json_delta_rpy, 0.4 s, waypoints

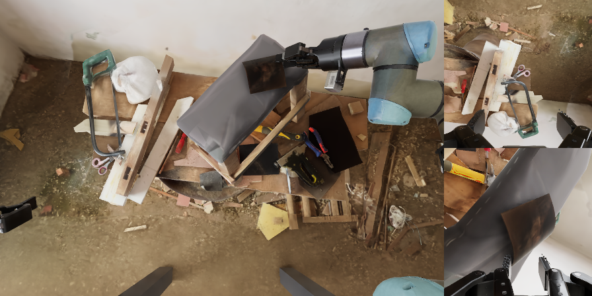R 759 -142 345, 31 69 -65, -14 71 69, 37. L 373 457 417, 44 -1 -90, 0 100 -1, 87. Camera 337 20 977, 27 1 -96, 1 -100 0

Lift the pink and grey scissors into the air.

{"right": {"position": {"x": -137.7, "y": 71.1, "z": 26.3}, "rotation": {"roll": -12.5, "pitch": -9.6, "yaw": 22.5}, "grip": 0.41}}
